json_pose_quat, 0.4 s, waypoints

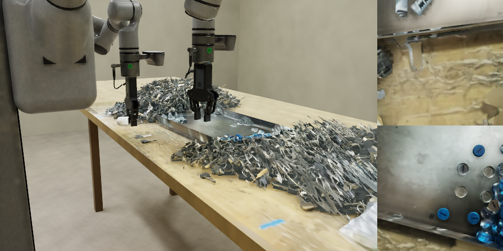R 327 -147 90, 0 0 -100, 33 -95 0, 26. L 214 85 38, 0 0 -100, -7 -100 0, 20. Camera -143 -946 298, 46 85 -25, 88 -47 0
{"right": {"position": [0.327, -0.147, 0.090], "rotation": [0.001, 0.986, 0.165, -0.002], "gripper": 0.026}, "left": {"position": [0.214, 0.085, 0.038], "rotation": [0.001, -0.999, 0.035, 0.000], "gripper": 0.020}}

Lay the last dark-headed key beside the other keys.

{"left": {"position": [0.214, 0.078, 0.016], "rotation": [-0.001, -1.000, 0.013, -0.004], "gripper": 0.014}}
